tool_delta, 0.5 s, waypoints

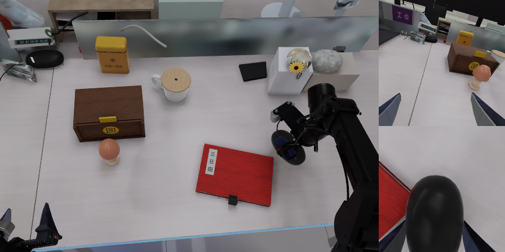R 335 791 402, -10 98 16, 83 0 56, 66. L -308 736 192, -6 14 99, 97 -24 9, 88. Camera 865, 6 86 50, 100 -7 0

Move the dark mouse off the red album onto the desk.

R480568517495498526460
